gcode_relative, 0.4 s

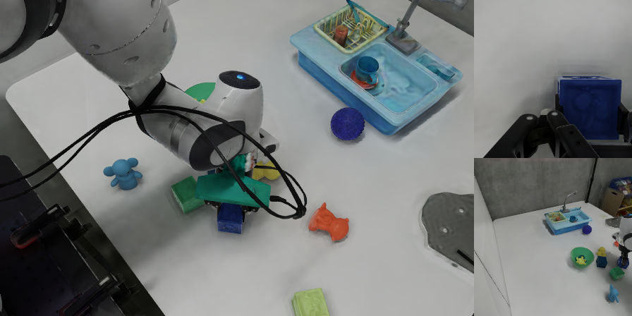R 489 -114 35, -21 -15 -97, -62 79 1, 50. Camera 251 -391 826, 37 40 -84, 74 -68 0

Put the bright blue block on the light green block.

G91 G1 X-8.8 Y-18.1 Z44.9 A-0.4 B0.9 C1.6 S9.6
